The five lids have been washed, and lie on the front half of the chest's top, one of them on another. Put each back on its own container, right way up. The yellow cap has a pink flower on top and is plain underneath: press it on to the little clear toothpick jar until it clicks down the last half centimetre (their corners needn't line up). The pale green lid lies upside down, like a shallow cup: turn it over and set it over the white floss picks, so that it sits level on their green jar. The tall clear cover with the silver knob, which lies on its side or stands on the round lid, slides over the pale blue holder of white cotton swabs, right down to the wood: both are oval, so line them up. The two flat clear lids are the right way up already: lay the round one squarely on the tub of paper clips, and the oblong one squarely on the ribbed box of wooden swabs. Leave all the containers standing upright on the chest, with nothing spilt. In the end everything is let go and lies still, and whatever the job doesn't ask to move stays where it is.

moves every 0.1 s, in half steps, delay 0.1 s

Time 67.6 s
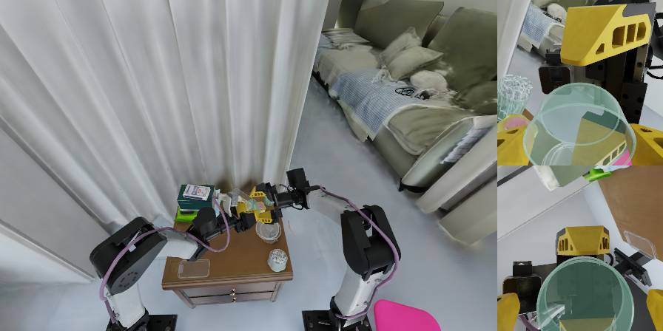C546 R507661359404528491529586459090 L508662355586499551543449425064

hold
R500502500500500502461
R500500500500500502461
R500500500500500500480
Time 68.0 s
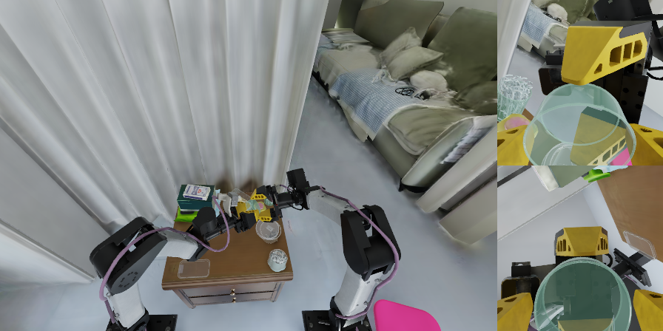C546 R507661359404528491529586458068 L508662355586499551543449425064

R500498502500500500488
R500498502500500500488
R500498502500500500488
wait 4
L500498500500502498522
L500498500500502498522
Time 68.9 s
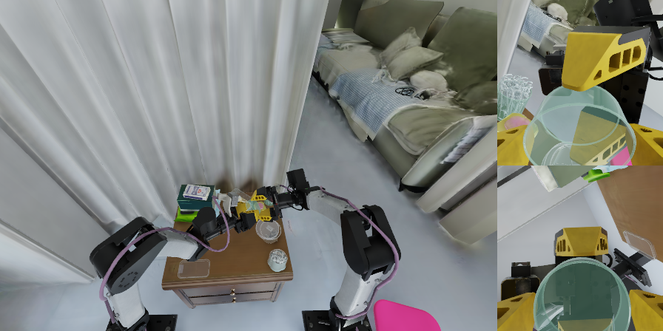C546 R507661359404528491529586458064 L508662355586499551543449425067

L502498500500502498516
hold
hold
hold
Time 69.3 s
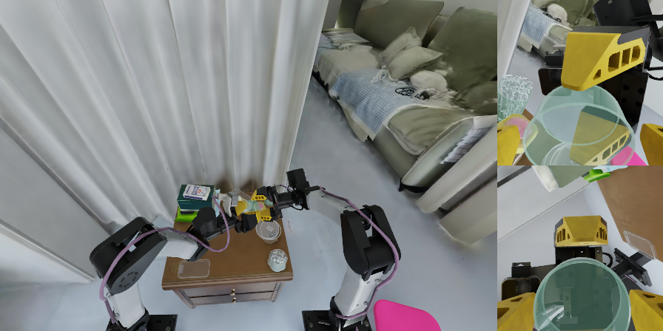C546 R507661359404528491529586458064 L508662355586498551543450425085

R517502513504500496490 L481500490498498502500
R534504527507502493490 L461502481498496504500
R556512555526510472490 L418496467495486514500
R572532574542518453490 L388490465494478522500
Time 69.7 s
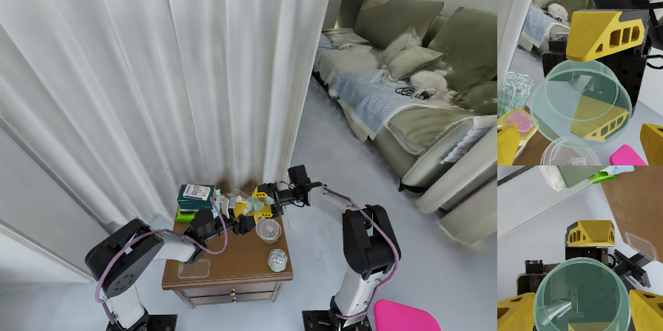C546 R508658362405530493530588463064 L505662353586499551544449426085

R572550580556524430490 L364488467489468533500
R566558581565524415490 L354498472485462543500
R560558581570524401490 L349522478474456554500
R557546585575522396490 L345550480461454563500
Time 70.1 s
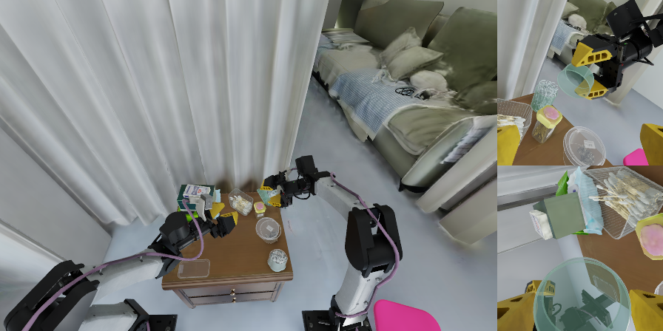C546 R518662374418556515553583481064 L485649347577503564558455432085

R549532584577518390490 L343572478448454568500
R551524590577516386490 L341568477442454570500
R551522590571516391490 L340554473438458567500
R551524590564518397490 L338546465437460565500
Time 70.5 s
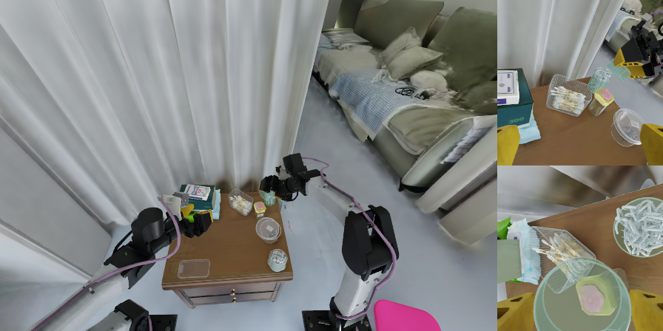C546 R521670383456580541588548501064 L463648346556528578582464455085

R546532576549516418490 L337544459431466561500
R539542561535516437490 L340540449427470556500
R533534543523512460490 L344534447424474550500
R524520530516510477490 L350528442422480544500
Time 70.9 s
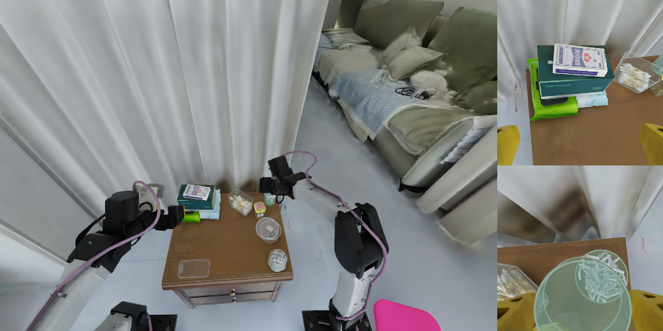C546 R524674391488579560599512505064 L437645346526557578596479483085

R515516517509506487490 L368528441423486534500
R509522511505504490490 L384524441428490526500
R506524506503502492490 L422520442440498517500
R504524506502502494490 L448516448453502512500
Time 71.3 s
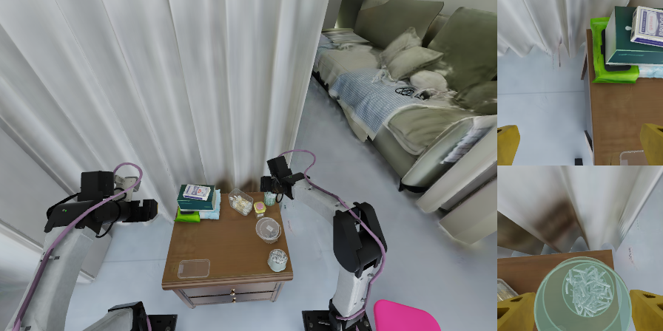C546 R526673394494576564600506503064 L415646345505581558600492502085

R502524504 L477518456465504507500
R500520500 L491516465476504504500
R498510500 L498512474482504501500
L498508480486502501500
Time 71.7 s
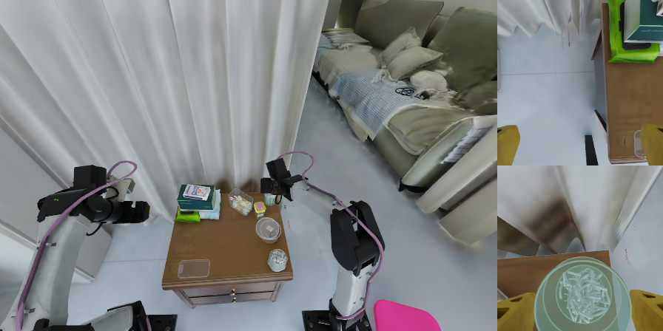C546 R527677394496576565600504502064 L411647341503587548600496502085

L495506484488500501500
L495506486488500501500
L497506488490500501500
L499504490494500500500
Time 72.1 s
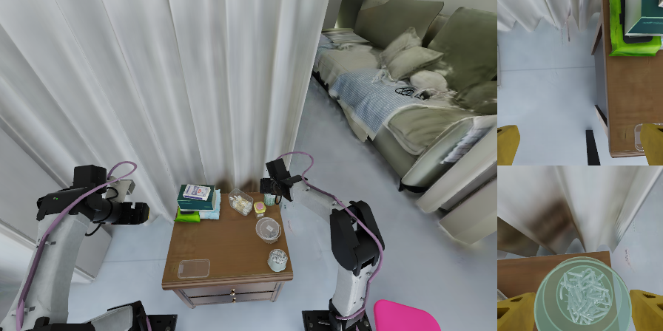C546 R527677394496576565600504502064 L411647340503589545600496501085

L498502494
hold
hold
hold
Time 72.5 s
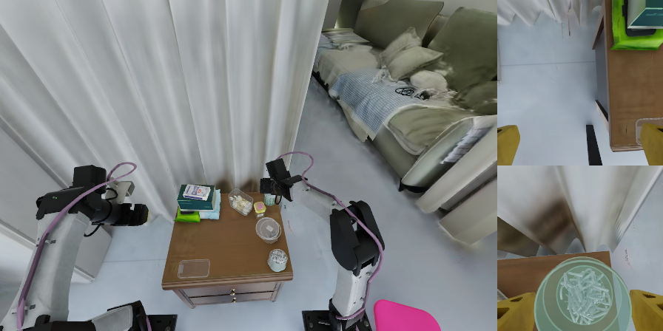C546 R527677394496576565600504502064 L410648339503590543600496502085

hold
R502508498
R502516496498500498490
R502528494
R502536496
R500538498
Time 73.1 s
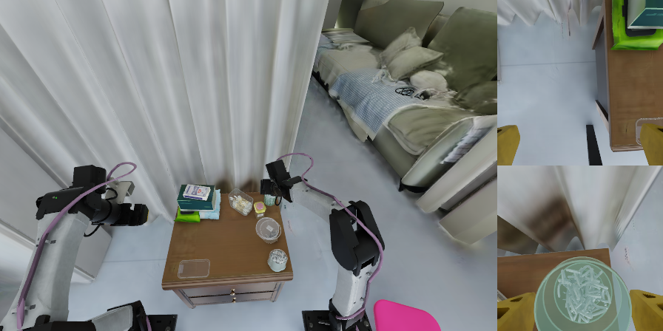C546 R527679394496576564600503502064 L410648339503590543600496501085

R500536500
R498526502
R500518502
R500514502
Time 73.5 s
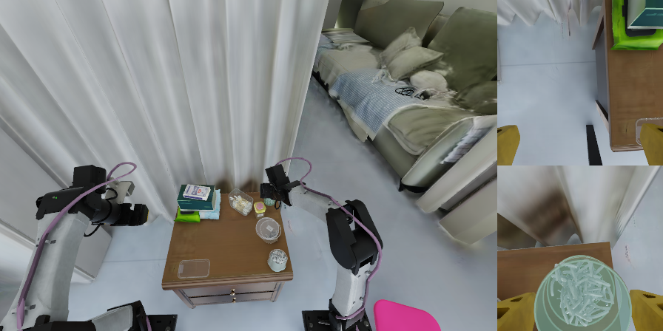C546 R527684393496577564600503502064 L410648339503590543600496501085

R500508502
R500504502
R500504502
R500506500
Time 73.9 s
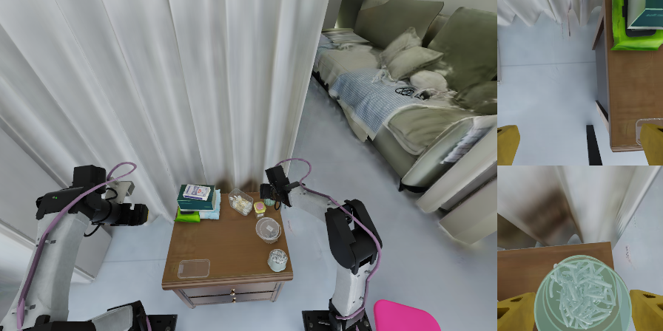C546 R527684393496576564600503502064 L410648339503590543600496501085

R502506500
R502504500
hold
hold
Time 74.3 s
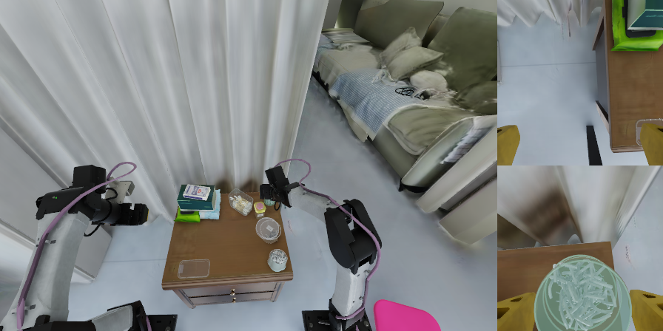C546 R527685393497576565600503502064 L410647339503590543600496501085

hold
R498500504
R497500508
R495500512
R493494515
R493494517
R495494516
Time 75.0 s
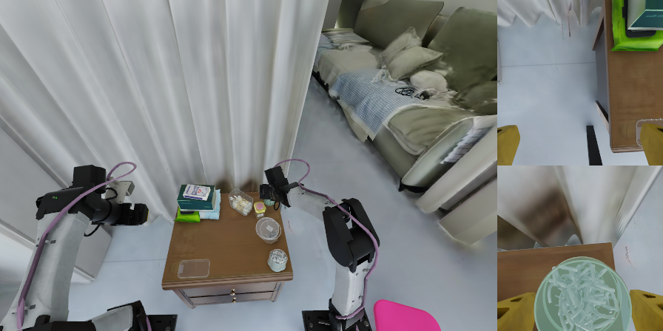C546 R527686394497576564600502502064 L410647339503590543600496501085

R497494514494500498490
R497496510486500495490
R497498508480500494490
R502502502479500492490
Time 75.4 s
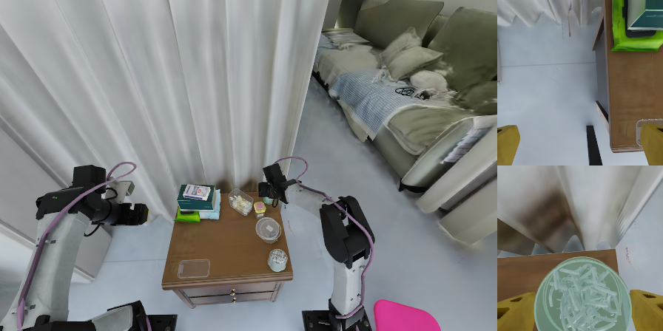C546 R526686397497578563600501502064 L410647339503590543600496501085

R504504496475500492490
R505506492473500492490
R507506491476516494490
R509508485478532496490
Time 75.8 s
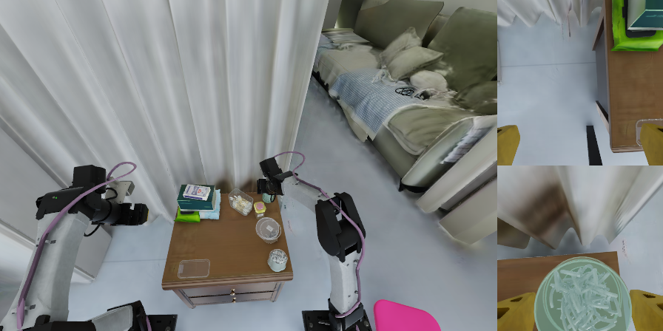C546 R524686399500582557600498502064 L410647339503590543600496501085

R514510481484546499490
R514510481486556499490
R516510479488560499490
R518510479490562499490
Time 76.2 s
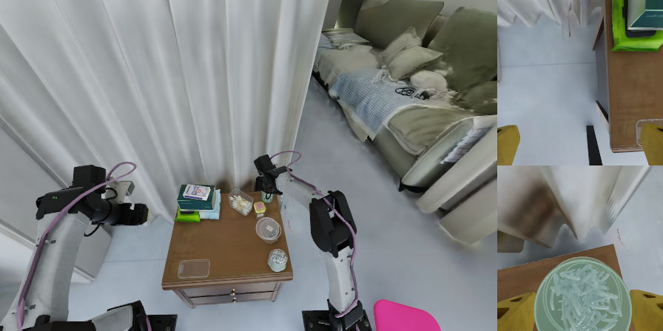C546 R524686400510585552599498484064 L410647339503590543600496501085

R520508479490546499490
R522502480492530497490
R519494485496518498490
R515490489498512498490
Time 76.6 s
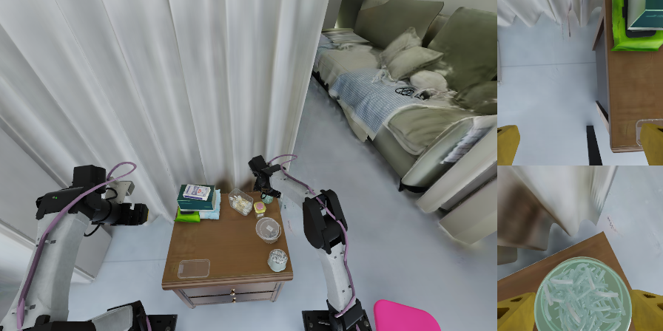C546 R524688399519586546594497466064 L410647339503590543600496501085

R513490493498510498490
R511490493498508498490
R508490495
R506492496
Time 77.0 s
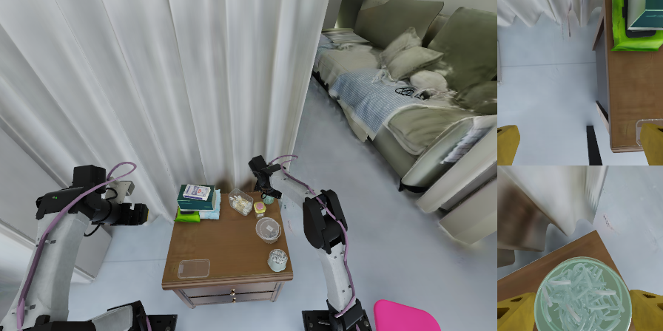C546 R526688398522587545592497462064 L410647339503590543600496501085

R502494498
R500494500
R500494502
R498494502
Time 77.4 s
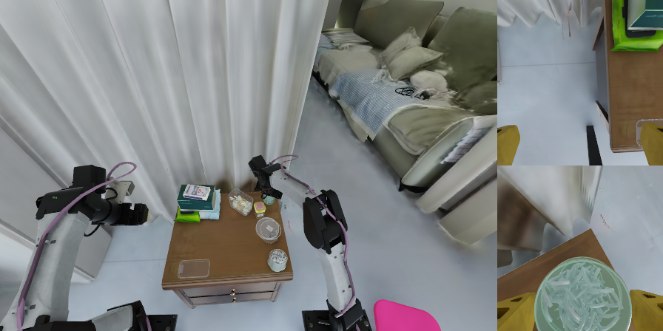C546 R526688397523587544592496461064 L410647339503590543600496501085

R498496502
R498496502
R498496502
R498496502
R498496502
R498496502
R498496502
R500500502500486500490
R500502500500474500490
R500506498498462500490
R499506492496454502490
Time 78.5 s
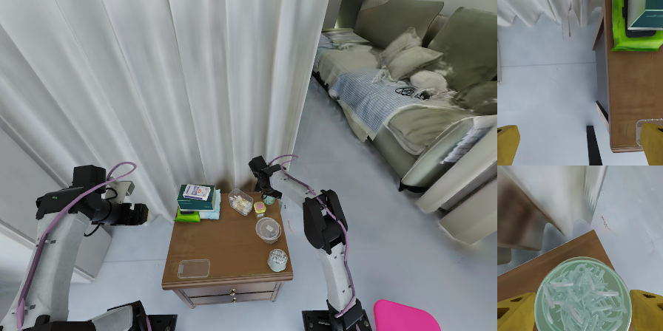C546 R526688397521586546594494466064 L410647339503590543600496501085

R501508492494450502490
R501512492492448501490
R501514490492452501490
R501516490492458501490
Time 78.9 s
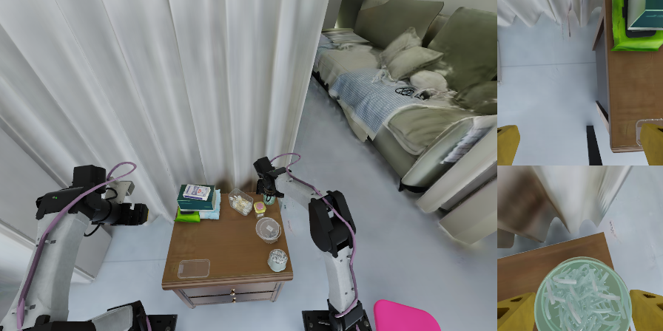C546 R526688397512587549599494487064 L410647339503590543600496501085

R499514488496470504490
R499512486498480504490
R499508486498488506490
R499504486498490506490
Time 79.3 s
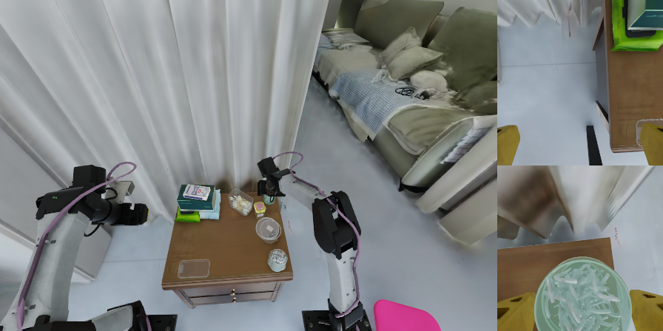C546 R526688397506586551600494499064 L410647339503590543600496501085

R501504486496492506490
R501504486496494504490
R501504488496496504490
R503504488496496504490
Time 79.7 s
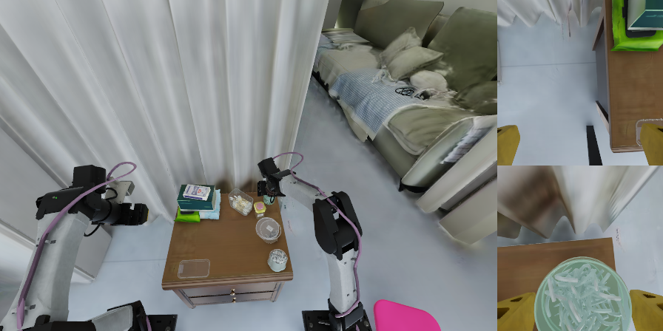C546 R526688396505586551600494501064 L410647339503590543600496501085

R503504488496496504490
R503504488496496504490
R503504490496496504490
R503504492
R502504496
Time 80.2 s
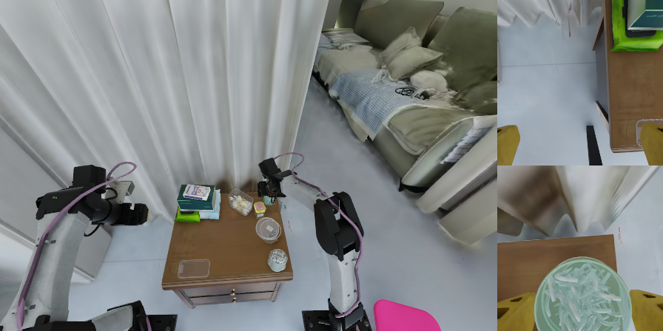C546 R526688395503586550600496502064 L410647339503590543600496501085

R502504496
R502504498
R500504498
R500504498
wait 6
R502502498500500500524
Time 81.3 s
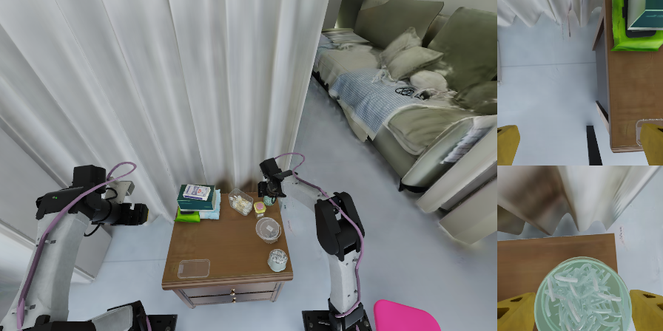C546 R526688395502587550600496503064 L410647339503590543600496501085

R502502498500500500524
R500502500500500500516
R498492506
R497490508
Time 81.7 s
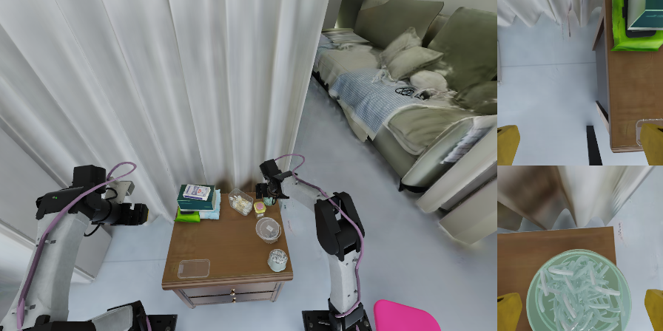C546 R526690394502588548600496503087 L410647339503590543600496501085

R497490508
R496470504502500500500
R494448498500498500500
R489420463488486497500
R486402427478474494500
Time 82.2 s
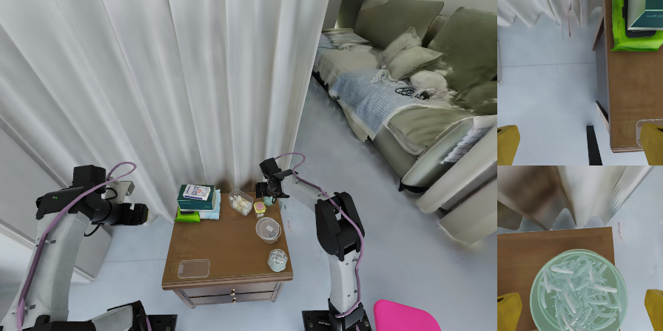C546 R526687393503588547600495503087 L410647339503590543600496501085

R483414380463460489500
R476434348453450486500
R474480325443442483506
R478516318437440481506
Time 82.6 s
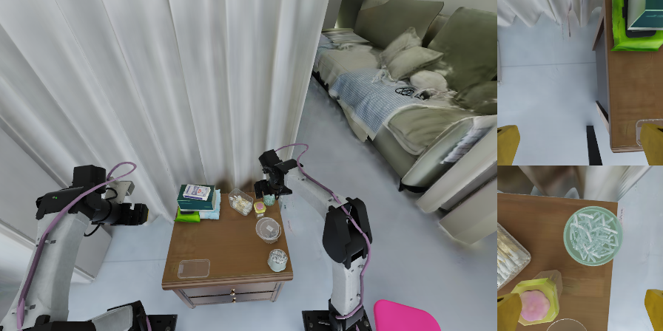C546 R523674380498594535598494521088 L410647339503590543600496501085

R485548336441446481505
R492568353447454484500
R498570398463468489500
R499560436476478494500
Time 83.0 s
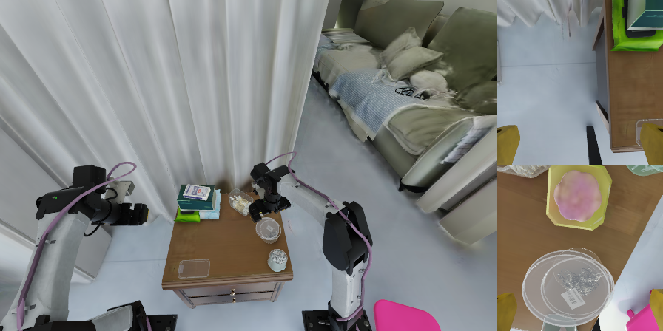C546 R521681357501600509589495546094 L410647339503590543600496501085

R498532470490488499500
R495514488496492502500
R493504491
R493502491
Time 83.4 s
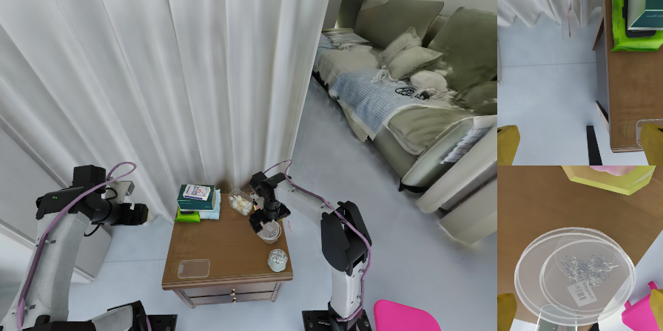C546 R521686352503600503586496551094 L410647339503590543600496501085

R495502490
R497502490
R497502490
R499502492
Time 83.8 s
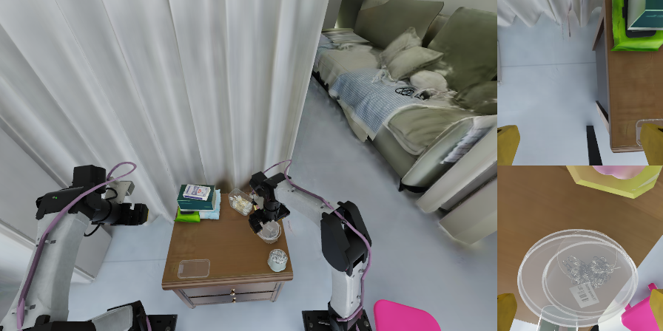C546 R521686352502600502585497552094 L410647339503590543600496501085

R501502492
R502502496
R502500498
hold
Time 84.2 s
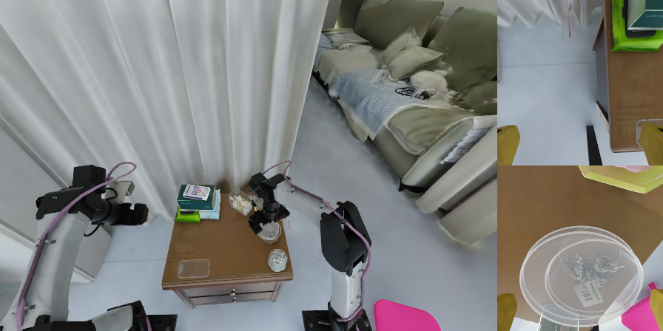C546 R521687351502600502585497553094 L410647339503590543600496501085

hold
R498508500
R498518500
R498526500
R496530502
R496520506
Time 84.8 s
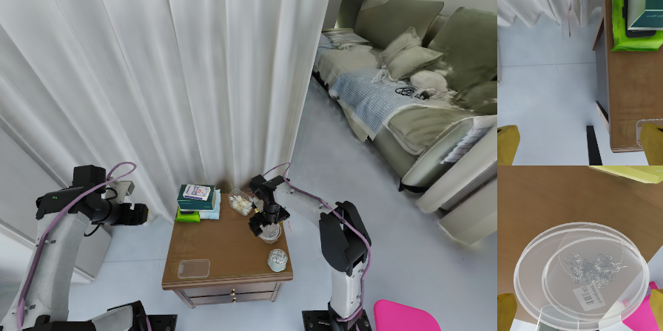C546 R521689350503600501585497553094 L410647339503590543600496501085

R496514506
R496508506
R496508504
R498508502
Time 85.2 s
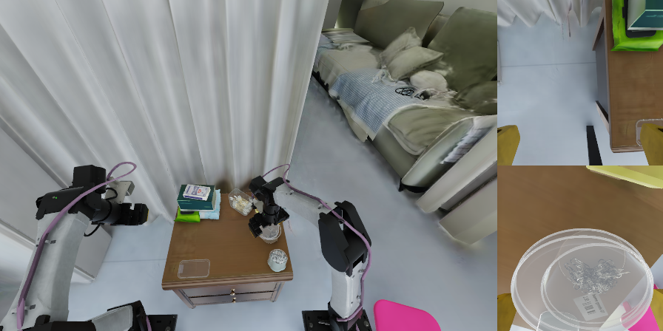C546 R521690350502600502585497553094 L410647339503590543600496501085

R498508502
R500508502
R500506500
R500506500
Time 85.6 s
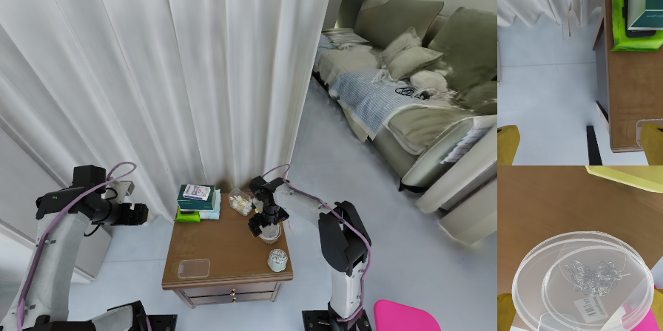C546 R520690350502600502585498553094 L410647339503590543600496501085

R500506500
R500506500
R500506500
R500506500
R500506500
R500504500
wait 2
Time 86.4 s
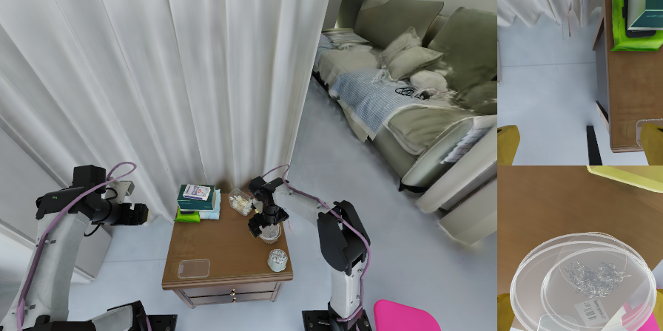C546 R520691350502600502585497553094 L410647339503590543600496501085

hold
R500500500502502500480
R500500500502500500480
R500500500502500500488
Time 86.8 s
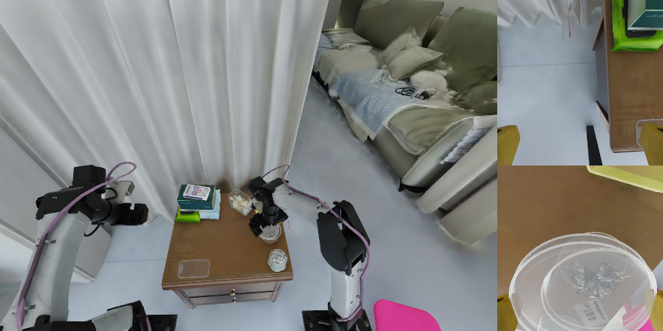C546 R520691350502600502585497553087 L410647339503590543600496501085

R502500500502500500489
R502500500502500500489
R502492500
R502486500
R510478499
R518470497500500500490
R522470500
R524472500
R522472500
R518472499
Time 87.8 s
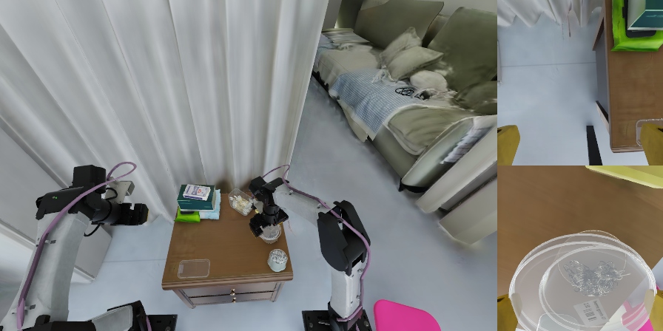C546 R521691350502600501585497553087 L410647339503590543600496501085

R514474499
R512476499
R512476499
R512476499
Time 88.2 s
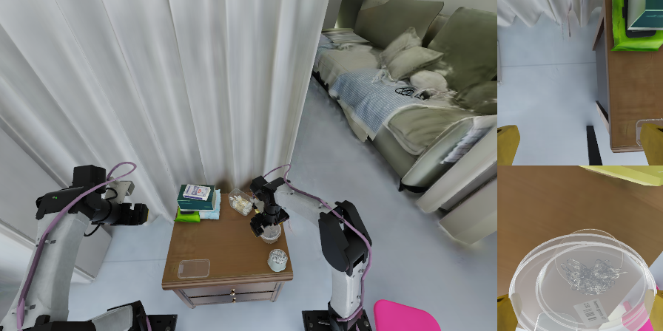C546 R522691350502600501585497553087 L410647339503590543600496501085

R510478499
R508486501
R504494500
hold
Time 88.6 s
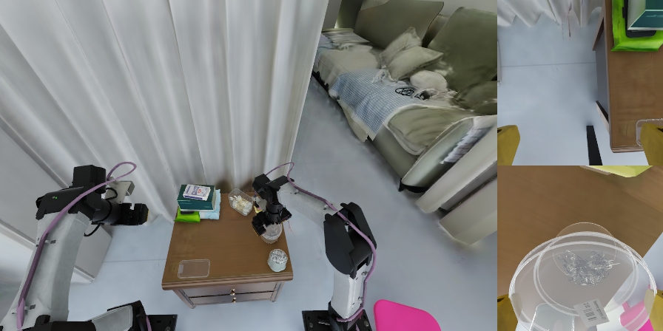C546 R523688350502600502585498553087 L410647339503590543600496501085

hold
hold
R498500504
hold
R498500502
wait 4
R500502504
R502506504498500498490
R502512504
R502518504
R502522504
R502524502
R504524500
R504524498
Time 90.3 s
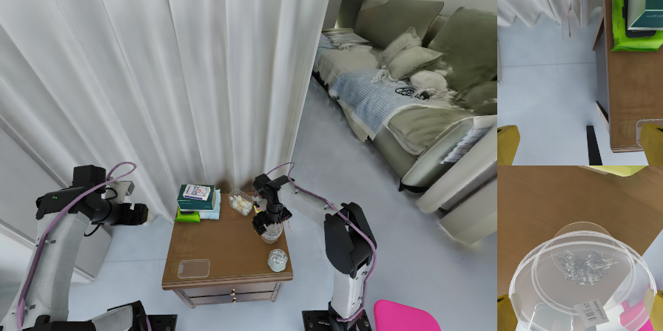C546 R523688350501600502585498553087 L410647339503590543600496501085

R504524498
R504524496
R504524496
R504522496
R504518496
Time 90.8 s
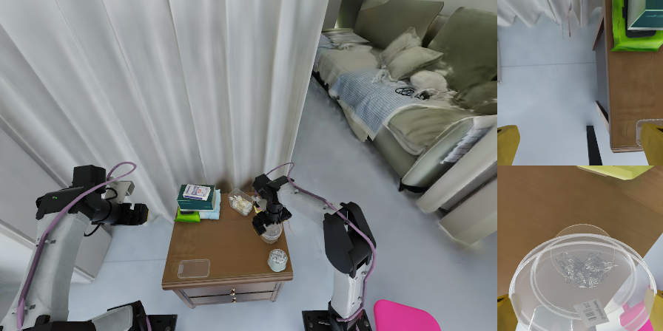C546 R523689350502600502585498553087 L410647339503590543600496501085

R504508498
hold
hold
hold
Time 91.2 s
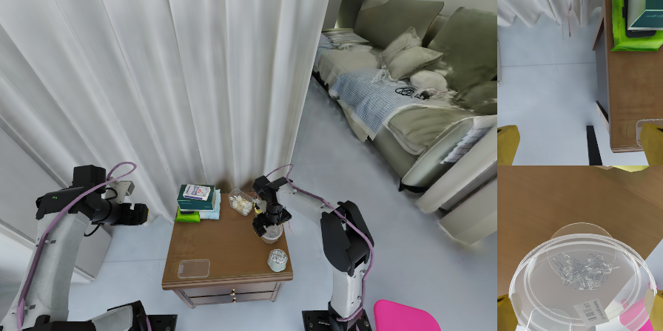C546 R524691350503600500585497553087 L410647339503590543600496501085

hold
R500500500500500500514
R500500500500500500509
R498500500500500502507
R500500500
